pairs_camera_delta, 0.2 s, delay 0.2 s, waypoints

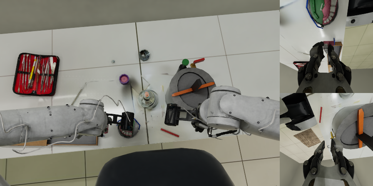R 196 96 801, -9 24 97, 17 -95 25, 20. L -142 133 897, 3 24 97, -7 97 -24, 11. Camera 993, 0 -26 -97

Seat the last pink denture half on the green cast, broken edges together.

R: position x=+0 y=+1 z=+0 rotation rx=+0.0 ry=+0.1 rz=+0.0 | L: position x=+60 y=-11 z=+18 rotation rx=-0.5 ry=+0.6 rz=+1.7 grip=-11
